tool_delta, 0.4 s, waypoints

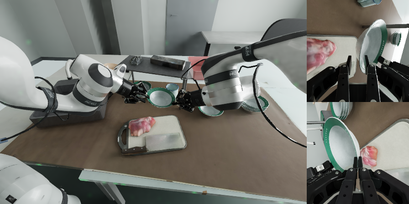R 99 447 512, -69 58 43, 49 82 -31, 5. L -51 426 526, 67 70 25, 69 -71 15, 30. Camera 623, -1 65 76, 100 2 0

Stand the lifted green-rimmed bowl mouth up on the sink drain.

R500500500500500500495 L504501509500501500497
